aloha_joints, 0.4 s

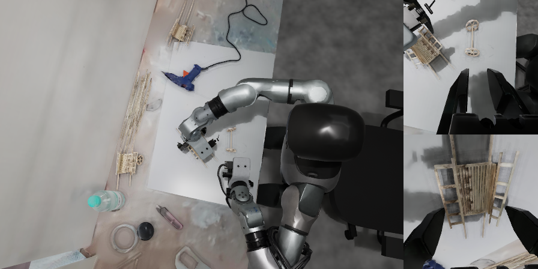R joints -100 -13 98 54 12 -12 69, 325 -3 32, -3 2 -100, 65 76 -1, 82. L joints -35 90 -37 -53 -61 36 -19, 161 59 95, 12 -68 -72, -99 -17 -1, 25. Camera 249 185 978, 5 -22 -97, -98 -22 0
[-0.615, 1.566, -0.639, -0.921, -1.057, 0.624, -0.336, 0.30, -1.738, -0.228, 1.702, 0.947, 0.212, -0.204, 1.208, 1.00]

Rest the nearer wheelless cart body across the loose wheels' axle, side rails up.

[-0.542, 1.680, -0.613, -0.906, -1.053, 0.501, -0.371, 0.32, -1.733, -0.225, 1.712, 0.947, 0.205, -0.203, 1.207, 1.00]
